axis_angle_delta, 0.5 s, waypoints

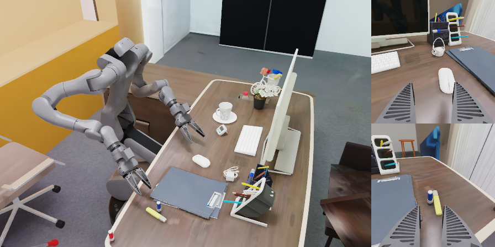R 327 -480 91, 77 -35 -53, -41 -91 2, 54. L 434 -6 92, 75 -39 -54, -43 -90 6, 94. Camera 901 -1460 1240, -29 77 -56, 94 35 0

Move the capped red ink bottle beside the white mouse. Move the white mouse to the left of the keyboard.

right position: -5.9 -19.8 -0.5; rotation: 0.09 0.04 -0.99 26.6; gripper: 5.5
left position: 2.1 -6.0 -1.7; rotation: 0.45 0.13 -0.88 8.6; gripper: 9.5
